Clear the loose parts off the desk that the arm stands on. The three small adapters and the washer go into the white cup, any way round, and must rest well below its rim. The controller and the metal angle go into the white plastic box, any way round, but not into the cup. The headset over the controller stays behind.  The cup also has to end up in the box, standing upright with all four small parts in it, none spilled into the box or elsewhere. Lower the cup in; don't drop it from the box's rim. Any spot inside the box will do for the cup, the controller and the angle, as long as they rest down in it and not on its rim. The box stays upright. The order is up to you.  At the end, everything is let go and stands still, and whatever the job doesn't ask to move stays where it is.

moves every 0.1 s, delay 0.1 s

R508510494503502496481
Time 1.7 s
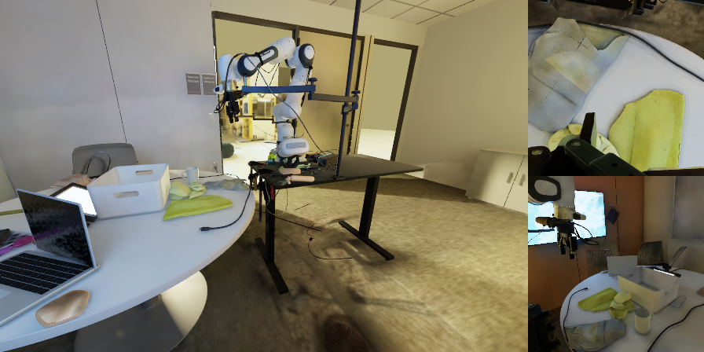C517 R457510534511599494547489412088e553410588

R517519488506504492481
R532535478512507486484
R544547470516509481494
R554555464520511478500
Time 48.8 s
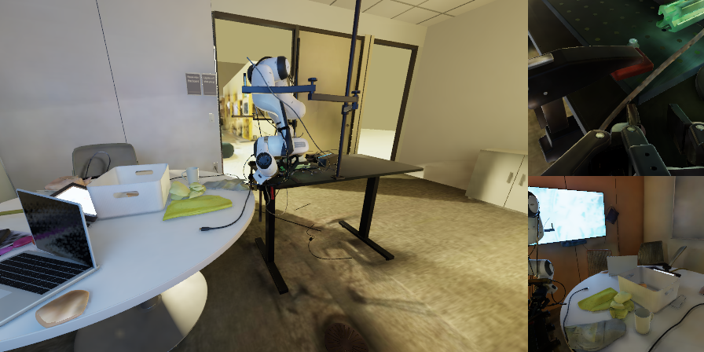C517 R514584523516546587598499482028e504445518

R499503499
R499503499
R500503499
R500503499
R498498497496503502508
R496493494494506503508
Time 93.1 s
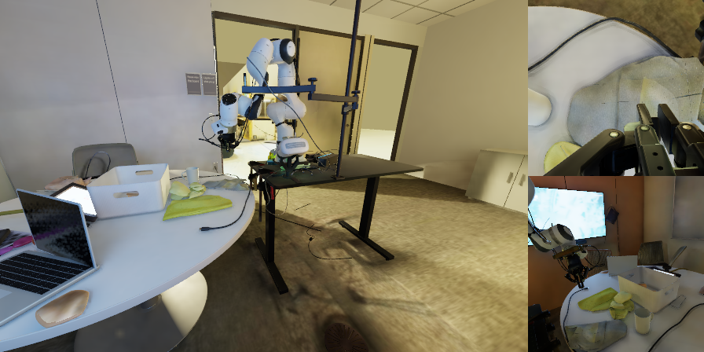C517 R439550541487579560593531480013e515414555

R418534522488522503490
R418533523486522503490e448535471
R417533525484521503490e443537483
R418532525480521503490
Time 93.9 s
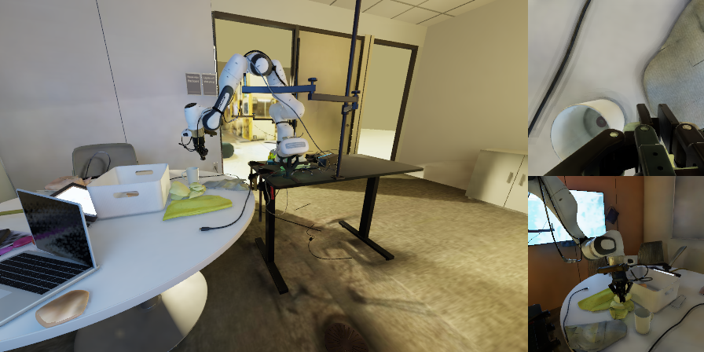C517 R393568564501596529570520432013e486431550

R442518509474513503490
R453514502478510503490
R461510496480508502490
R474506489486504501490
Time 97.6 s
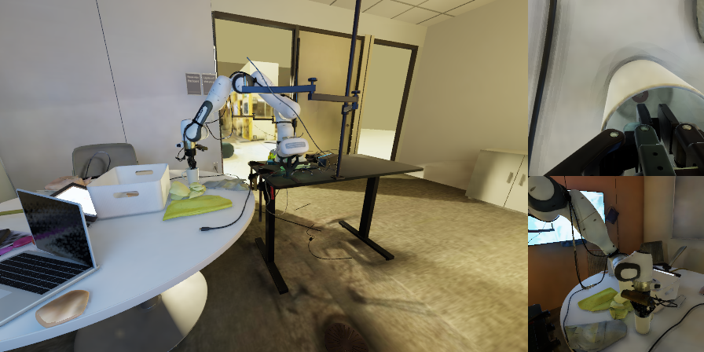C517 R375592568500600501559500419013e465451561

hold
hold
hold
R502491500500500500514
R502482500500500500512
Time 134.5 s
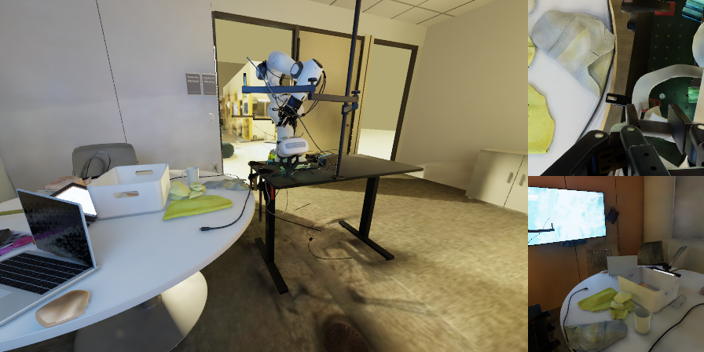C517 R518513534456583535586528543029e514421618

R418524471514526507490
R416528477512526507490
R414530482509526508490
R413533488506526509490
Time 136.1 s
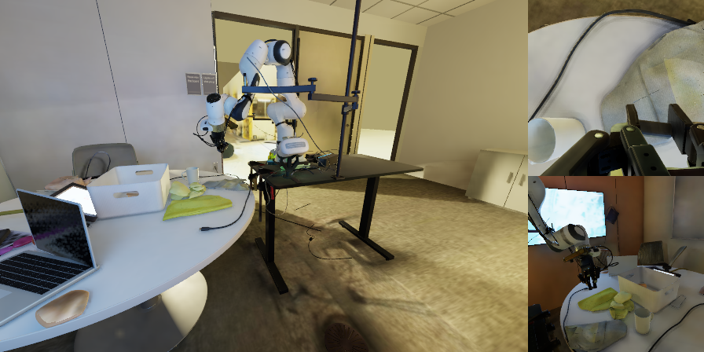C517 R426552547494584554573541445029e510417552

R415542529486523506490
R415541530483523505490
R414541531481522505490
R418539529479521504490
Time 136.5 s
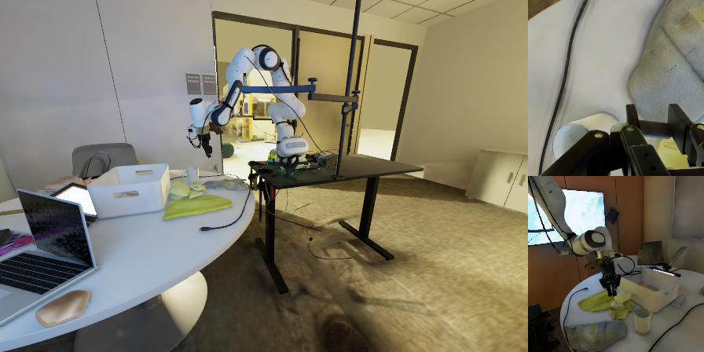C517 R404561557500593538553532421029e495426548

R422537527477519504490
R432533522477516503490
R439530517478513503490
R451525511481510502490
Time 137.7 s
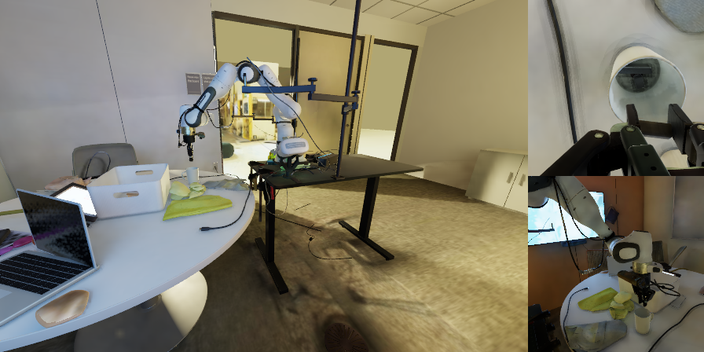C517 R375571568499600501529501404029e473439561

R498509500
R498505500
R499501501
R500498500
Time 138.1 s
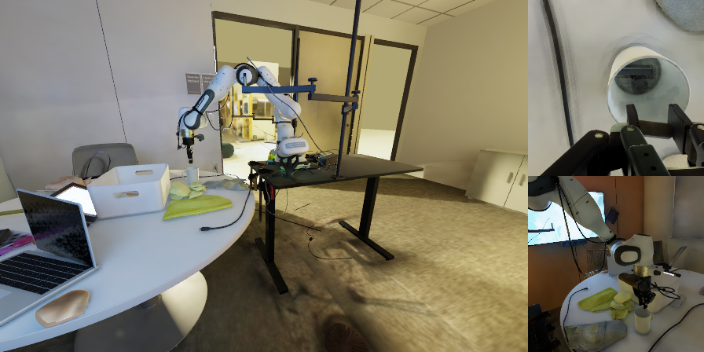C517 R374574568500600501529501404029e471441561

R501497500
R502497499
R503498499
R503498499
R503498500
R503498500
R503498500
R503498500
R503498500
R503498500
R503499500
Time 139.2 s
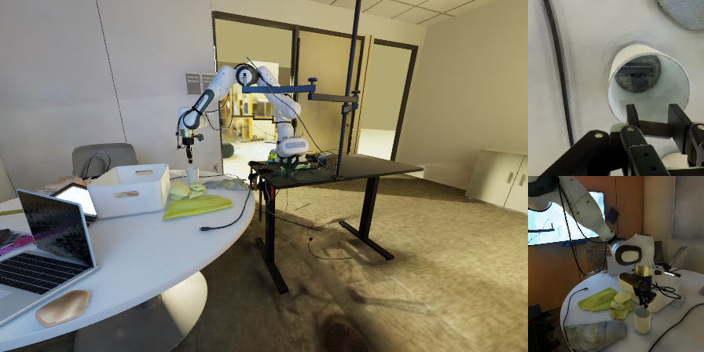C517 R374574568500600501529501404029e471441561

R503499500
R502500500
hold
hold
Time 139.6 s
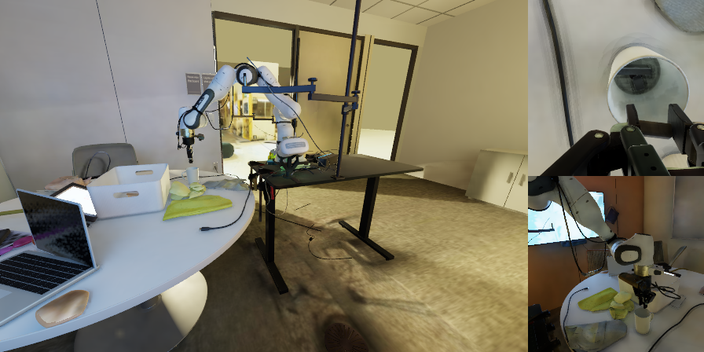C517 R375574568500600500529500404029e472441561

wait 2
R501509499
R503519498
R503530498
R500539499
R496542501
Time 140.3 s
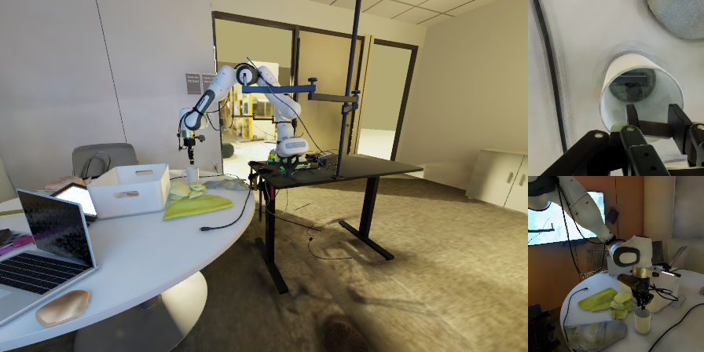C517 R377578567502600500529500404029e471442561

R493542502
R491536503
R489529503
R488520502
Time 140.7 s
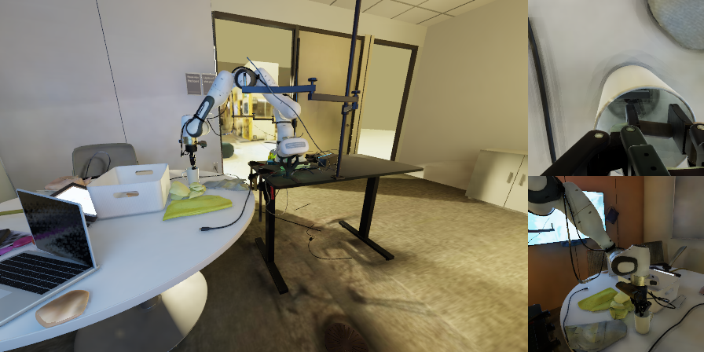C517 R379586567502600501529500404029e469446560

R487514501
R488511501
R488509500
R489509500
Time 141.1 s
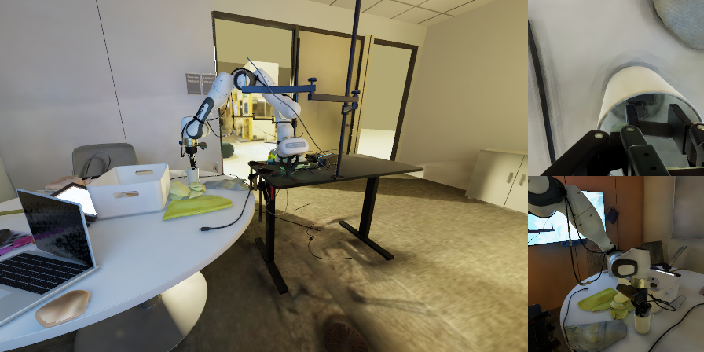C517 R379588567501600501529500404029e467448560

R489509500
R490509501
R492507502
R494504502
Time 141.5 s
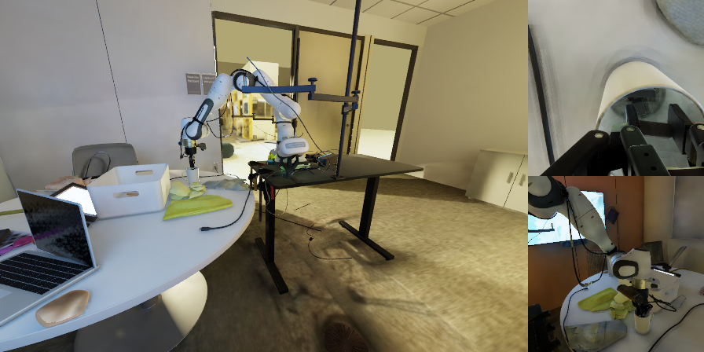C517 R377590567500600500529500404029e466449560

R497501501
hold
R501497499
R502498499
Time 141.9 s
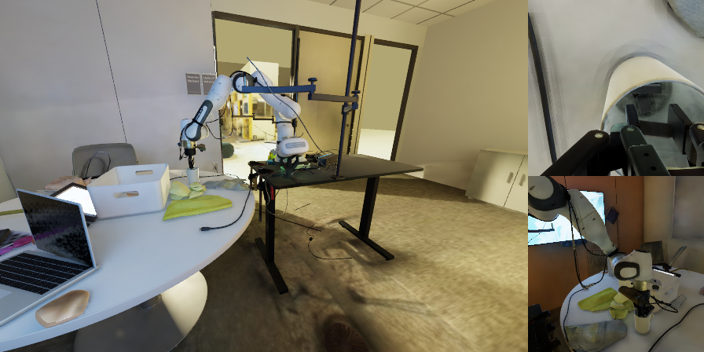C517 R375591568500600501529501404029e466451560

R502498499
R503498500
R502498500
R502498500
R502498500
R502498500
R502498500
R502498500
R502498500
R503498500
R503499500
R503499500
R503500500
R502500500
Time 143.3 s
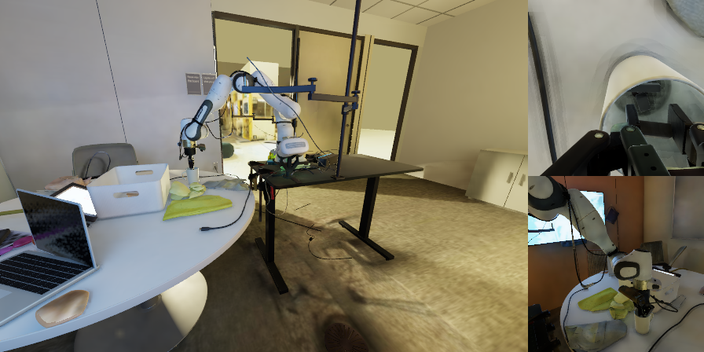C517 R375591567500600500529501404029e466450560

hold
R501493499500500500514
R501486499500500500509
R502473495498500505509
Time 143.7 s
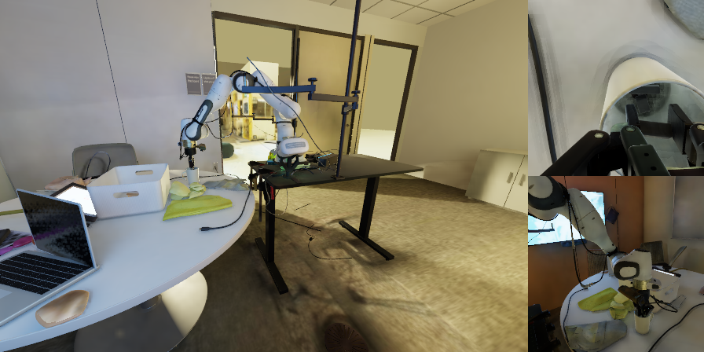C517 R376590567500600500529500404032e466449560

R504462492497500509500
R509464485495500518500
R515471478492499525500
R520483478492499525500
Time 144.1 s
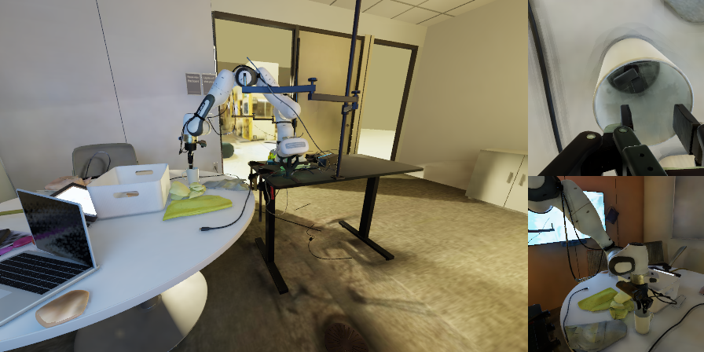C517 R374580563484599495529500404038e471442563

R522493483493499523500
R515496495497500515500
R507497503499500508500
R500497506500500503500
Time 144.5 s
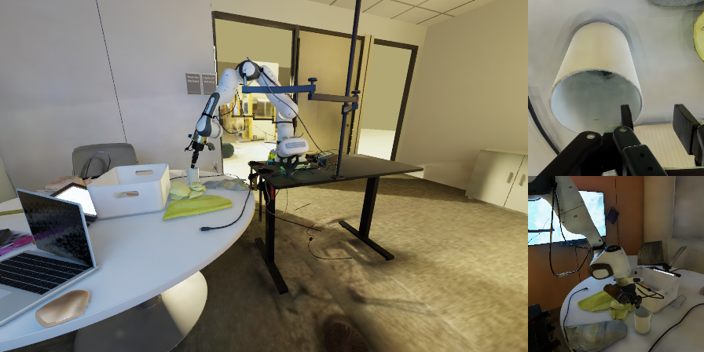C517 R381579558466594490529500404038e473437569

R497497503
R496497501
R496498500
R497499501
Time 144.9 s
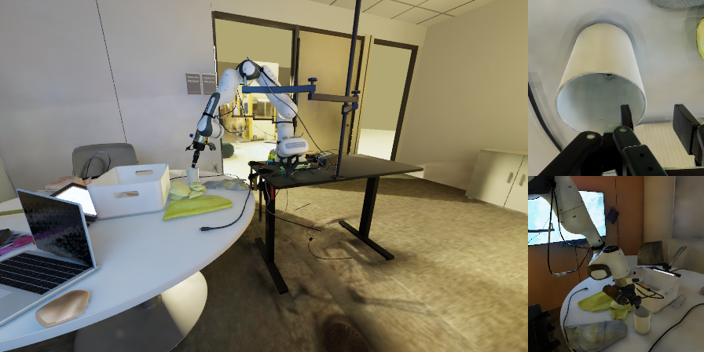C517 R380579558465593490530500404038e473436570

R498500501
R498500501
R498501501
hold
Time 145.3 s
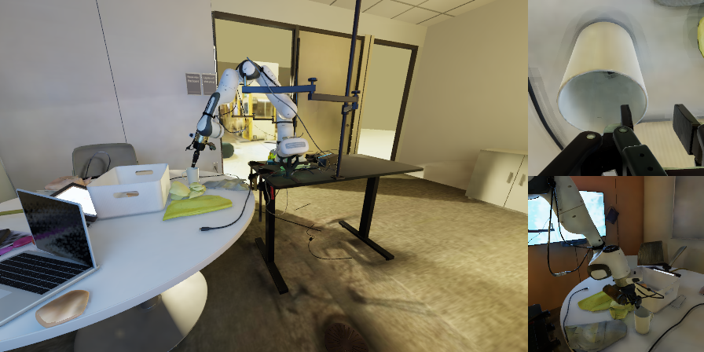C517 R380578559465593490529500404038e473436571

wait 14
R498508499
R496513499
R494521498
R493526499
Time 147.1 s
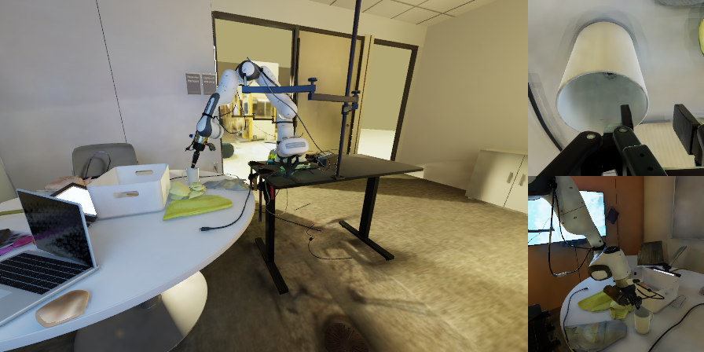C517 R380581558465593489529500404038e472438571

R493526499
R494525500
R494521500
R495517500
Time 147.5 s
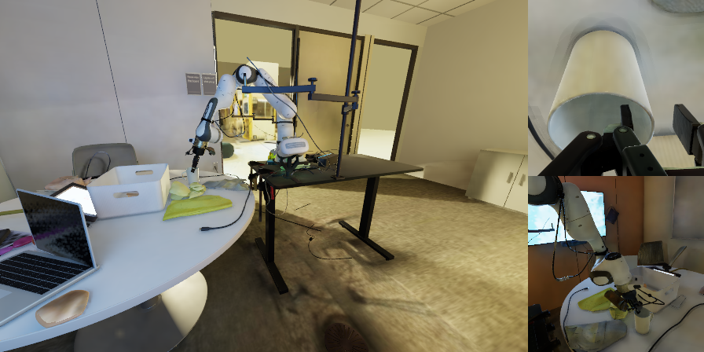C517 R379588558466593489529500404038e468443572

R496510500
R496504499
R497501499
R497499499
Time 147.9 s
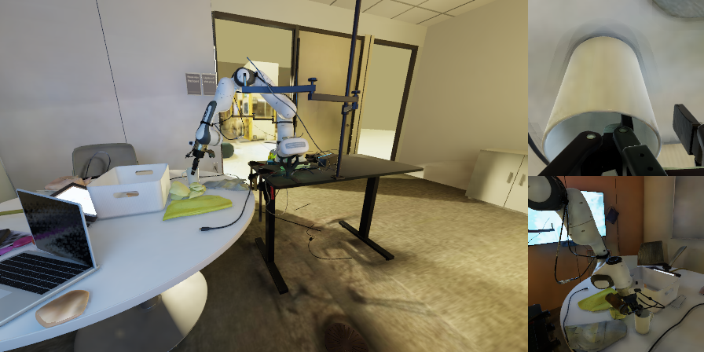C517 R378591558466593489529500404038e466446572

R498499499
R499499500
hold
hold
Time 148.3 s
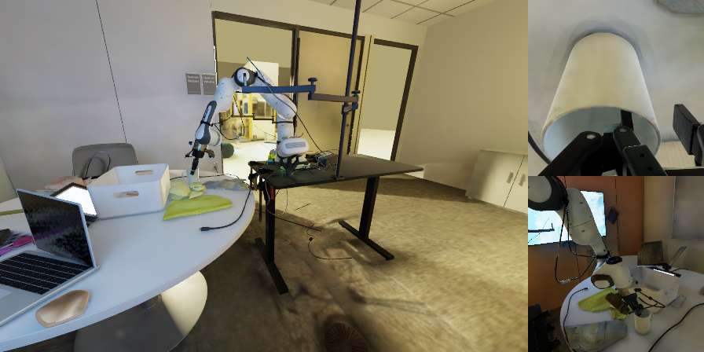C517 R378591558465593489529500404038e466446572

hold
hold
hold
hold
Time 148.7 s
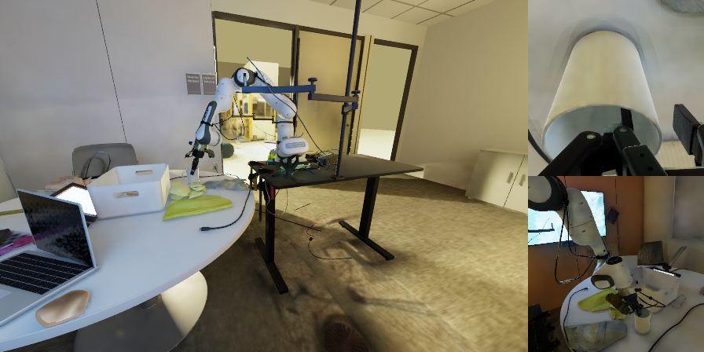C517 R377591558465593490530501405038e466446573

hold
R501499500500501500463
R501499500500501500463
R501500500500501500465
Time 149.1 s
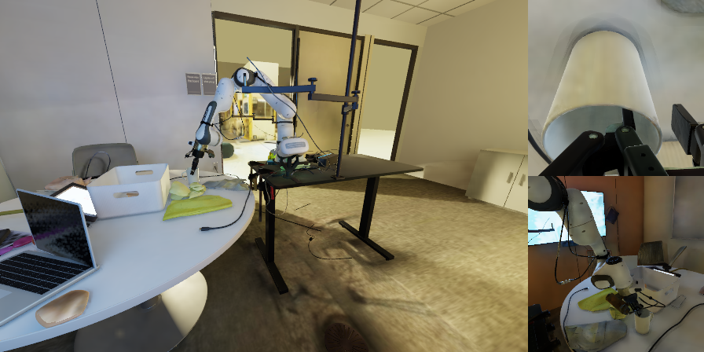C517 R377591558465593490530501404025e466446573

R502500500500501500475
R502500500500500500485
R503500499500500500493
R503500499499500500493
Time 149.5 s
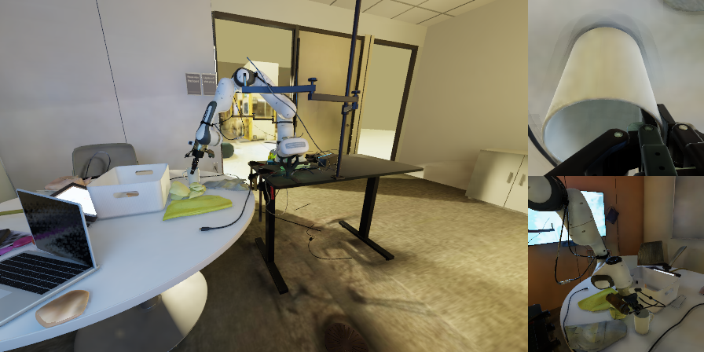C517 R377591558464593490529501404008e466446573

R502500499499500500493
R502500499
hold
hold
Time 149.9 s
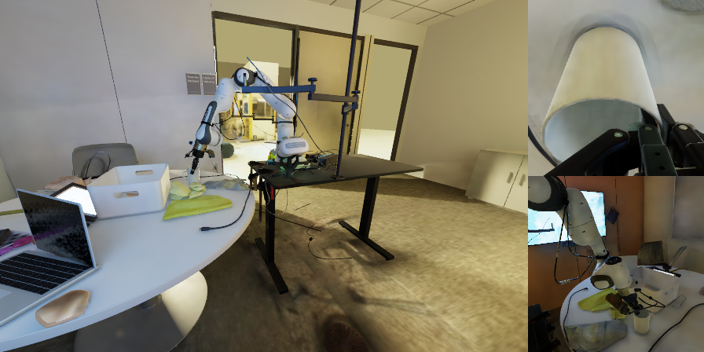C517 R377591558464593489529500404008e466446574

R502501499
R502501499
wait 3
R501493500
R501484500
R501467499
R500450499
R494429498
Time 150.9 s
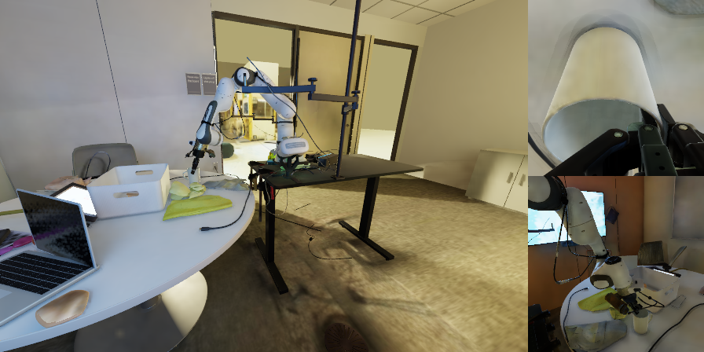C517 R379589557465593488530499404008e468443573

R489412497
R481405491501499501492
R476404486
R469411479500498501492
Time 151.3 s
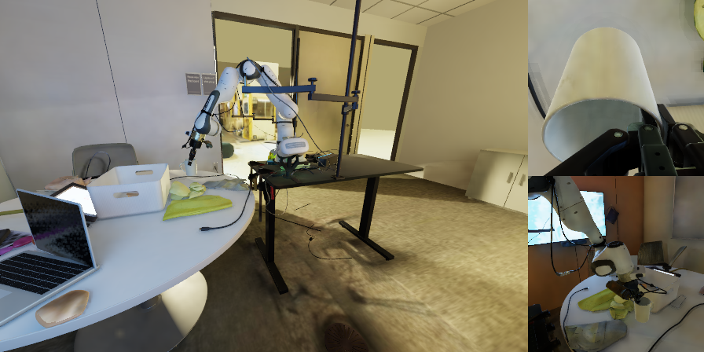C517 R374569555466593489531500405008e476434567

R461419475500498501492
R450429470500497501492
R441437467500496502492
R435446462500495502492
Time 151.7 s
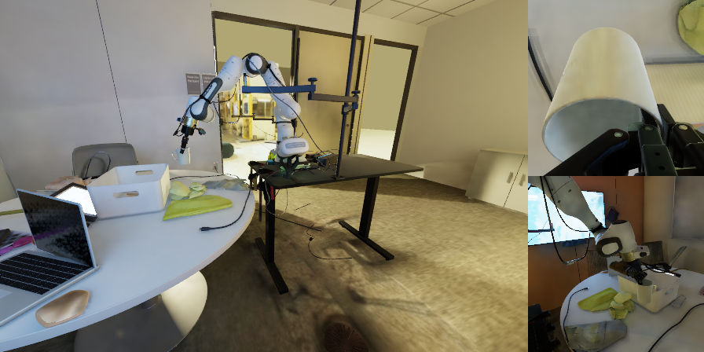C517 R366550546468594487535499406008e482429563

R430453457500494503492
R427466453501493503492
R426476449501493503492
R431488449501492503492
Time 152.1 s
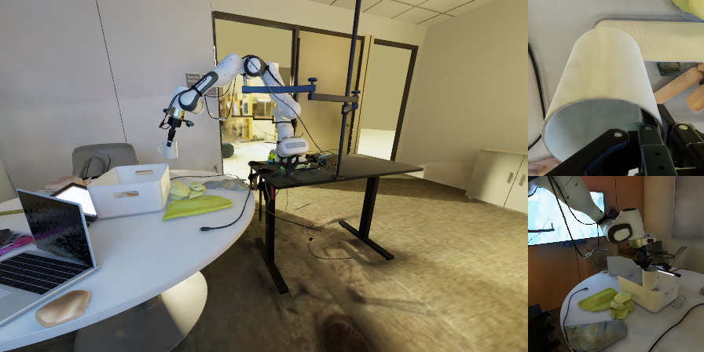C517 R352540534469594484542498409008e478434560

R435495449501492503492
R444500453501492503492
R450502457501493503492
R459500464500494503492
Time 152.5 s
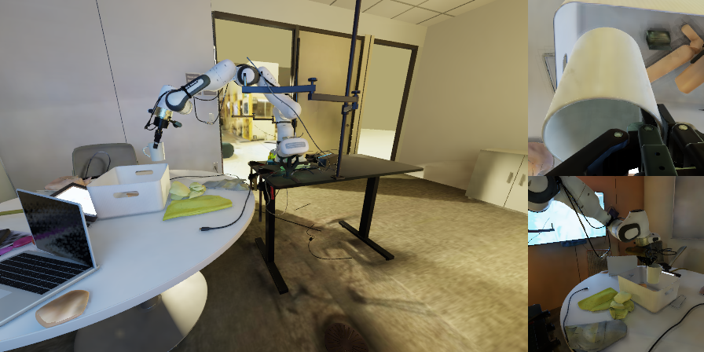C517 R340543522470594482549499413008e470446556

R465497470500495503492
R472492479500496503492
R477487486500497503492
R482483490500498503492
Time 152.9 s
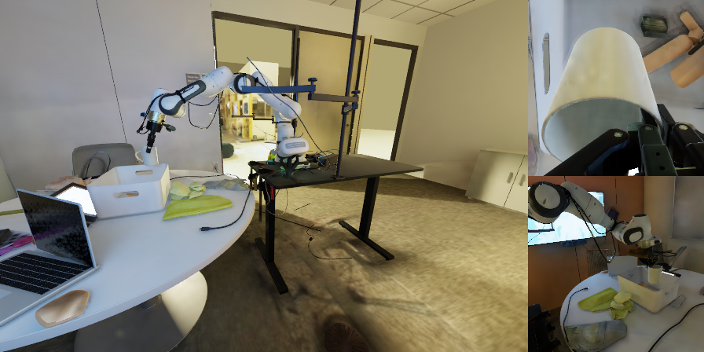C517 R335547516471594481552499414008e466454554

R485481493500499503492
R487481493500499503492
R489482493499499503492
R490484493
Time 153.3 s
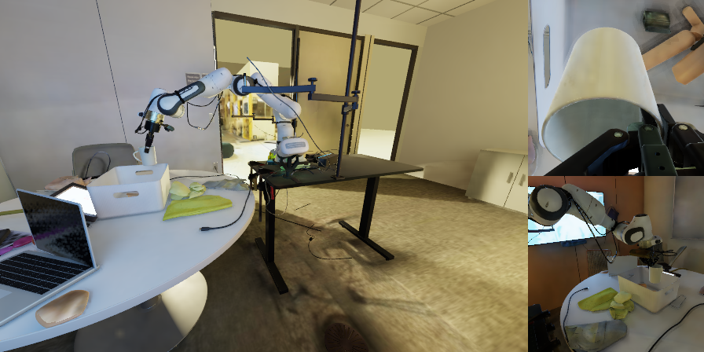C517 R333546515470594481552499415008e465456554

R492488495
R495493497
R497497499
hold
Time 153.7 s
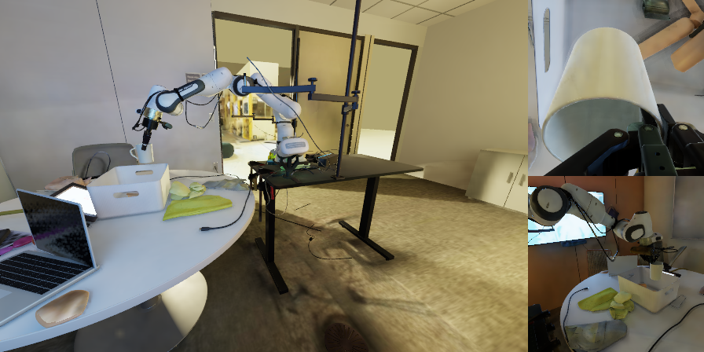C517 R331542514468593480553500415008e465457554

hold
hold
hold
hold
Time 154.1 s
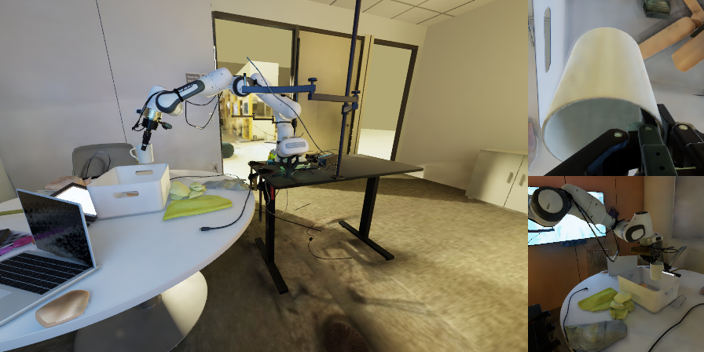C517 R331543514469593480553500415008e464457554

hold
R501508499
R501518500
R500533500
R499545499
R498552499
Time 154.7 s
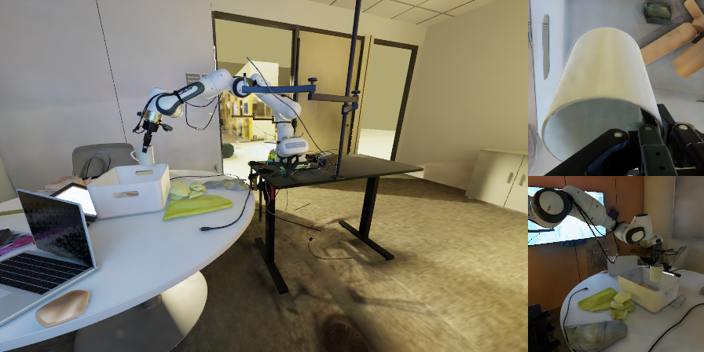C517 R332549515470593481553500415008e463460553

R497555498
R496555498
R495553497
R494550497
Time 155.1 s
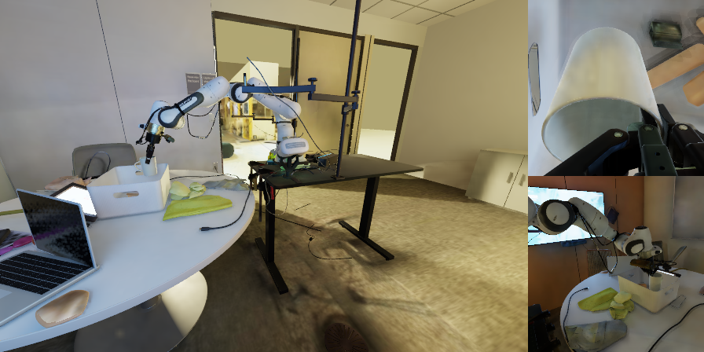C517 R332566515470594482552500414008e461468553

R494548496498499502492
R493544496498499503492
R493540496498499503492
R493534496498499503492
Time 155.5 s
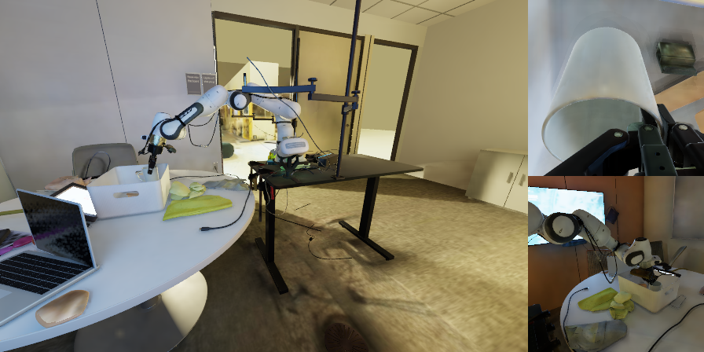C517 R333581515470594483552500414008e459477553

R493529496498499503492
R493522496498499503492
R493517496498499502492
R494510496498499502492
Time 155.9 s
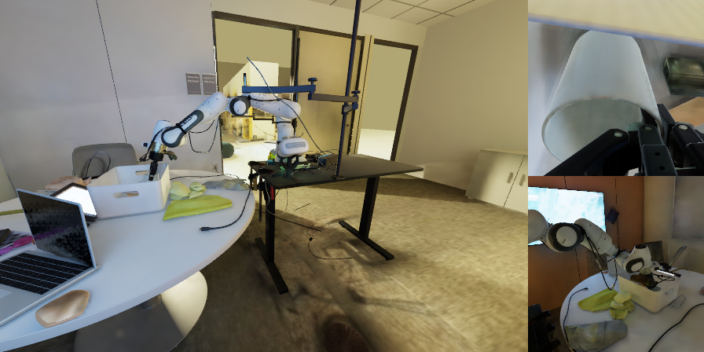C517 R332589515470594483552501414008e458484553

R494505497498499502492
R496502497
R498502497
R499502497
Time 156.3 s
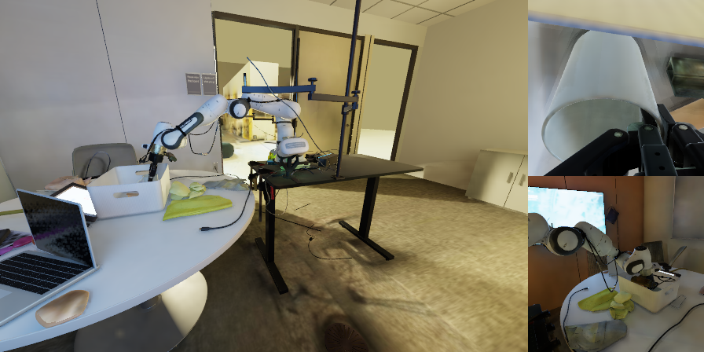C517 R331590515469593482552501414008e458487553

R499502497
R499502498
R499502499
R500502499
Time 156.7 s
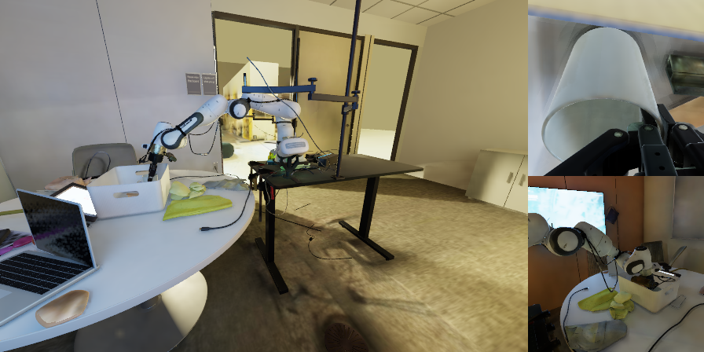C517 R331589514469593481552500415008e458487553

R500502500
R500502500500499500522
R501502500500500500522
R501502500500500500521
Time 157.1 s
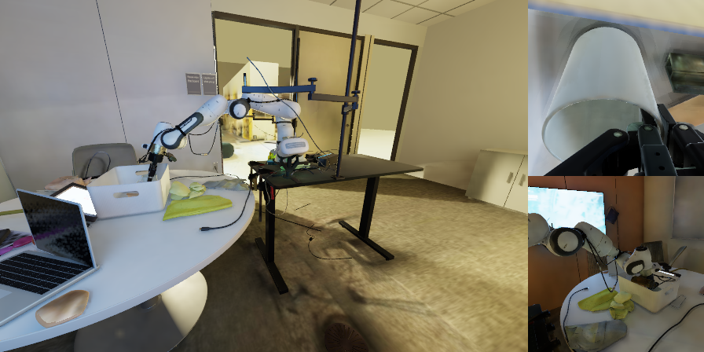C517 R330589514468593480553500415018e458487553

R502503501500500500512
R502503501
R502502501
R502501501
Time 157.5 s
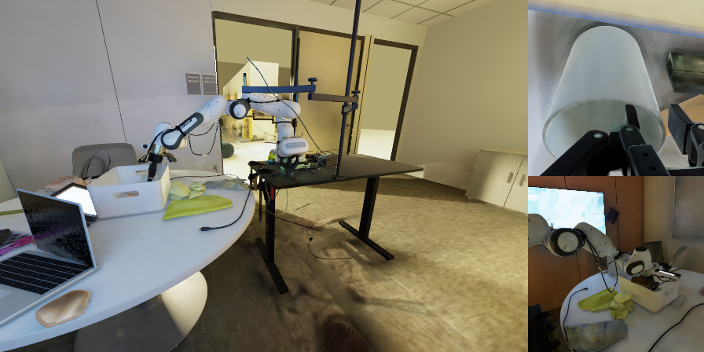C517 R330590514468593480553500415030e458488553

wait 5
R501491501
R502482501
R504461502501500498500
R508443503502500497500
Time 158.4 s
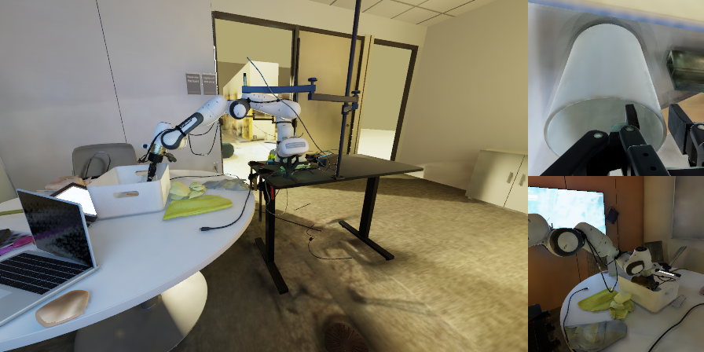C517 R330588514467592480553500415030e458485553

R518431508504500492500
R529426513507500487500
R537434519510500484500
R541444524512501483500
